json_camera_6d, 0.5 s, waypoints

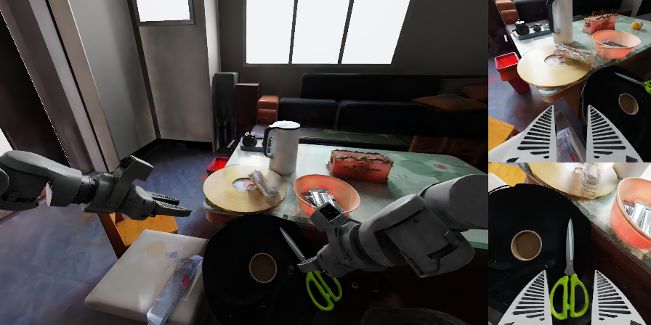R 195 264 544, -9 52 85, 86 -38 33, 83. L -191 134 590, 52 32 79, 73 31 -61, 56. Base. Camera 531, 0 -89 -45
{"right": {"position": [0.195, 0.264, 0.544], "rotation": [-0.497, -0.762, 0.415, 0.863, -0.385, 0.327], "gripper": 0.083}, "left": {"position": [-0.191, 0.134, 0.590], "rotation": [0.446, -0.892, 0.070, 0.726, 0.315, -0.611], "gripper": 0.056}, "base": [0.000, 0.000, 0.000]}

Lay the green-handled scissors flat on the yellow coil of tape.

{"right": {"position": [0.194, 0.275, 0.566], "rotation": [-0.480, -0.772, 0.416, 0.873, -0.372, 0.316], "gripper": 0.042}, "left": {"position": [-0.191, 0.134, 0.590], "rotation": [0.445, -0.893, 0.070, 0.726, 0.315, -0.611], "gripper": 0.058}, "base": [0.000, 0.000, -0.001]}
